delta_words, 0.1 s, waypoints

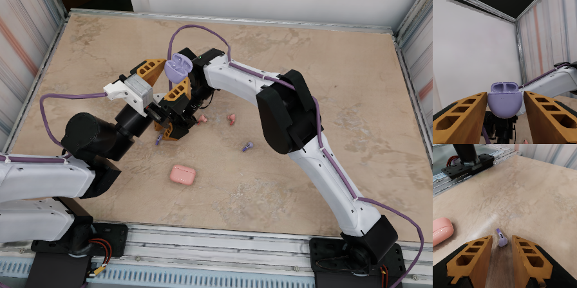R -130 690 416, -67 57 -49, -57 4 82, 28. L -73 434 390, 64 -36 68, 76 13 -64, 49. Camera 716, 2 87 48, 100 -2 0

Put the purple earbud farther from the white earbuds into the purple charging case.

R left 2 down 9 near 1 tipaway 1 ccw 1 tipleft 1 L right 1 near 1 tipaway 0 close 5
